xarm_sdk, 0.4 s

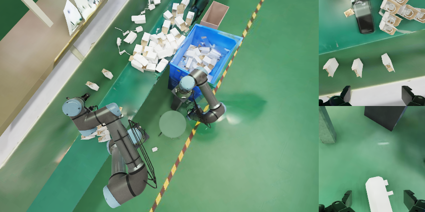R -207 -388 -719, 44 9 -89, 53 -83 18, 88. L 371 365 420, 49 2 -87, -1 100 1, 88. Camera -159 178 1349, 16 -16 -98, -71 -71 0
right.set_servo_cartesian([-206.7, -387.9, -718.7, 168.7, -24.7, 37.2])
right.set_gripper_position(850)
left.set_servo_cartesian([370.5, 365.2, 420.5, 179.2, 29.2, -179.7])
left.set_gripper_position(850)

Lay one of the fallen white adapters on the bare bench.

right.set_servo_cartesian([-205.6, -386.9, -721.7, 168.8, -24.7, 37.2])
right.set_gripper_position(458)
